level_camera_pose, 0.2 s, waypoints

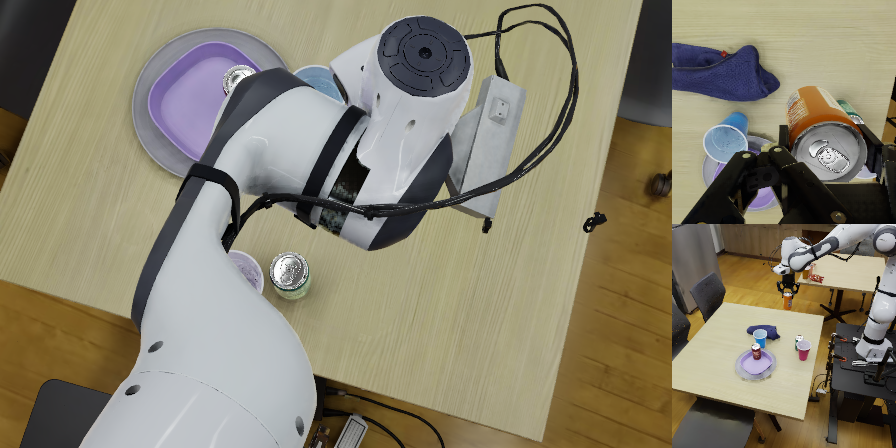R 60 883 262, -1 100 3, -26 3 -96, 58. Camera 1222, 0 97 23, 100 0 0
R515721316499600503474503404058

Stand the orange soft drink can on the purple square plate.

R500719330500600499482500402018
